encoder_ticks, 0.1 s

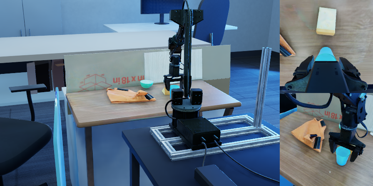R joints -15 10 27 1 53 -16, 277 -80 51, 0 0 -100, 0 -100 0, 56. Camera -905 444 458, 90 -29 -32, -30 -95 0
1879,2164,2354,2055,2648,1862,56

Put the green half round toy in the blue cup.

1880,2163,2350,2055,2652,1866,56
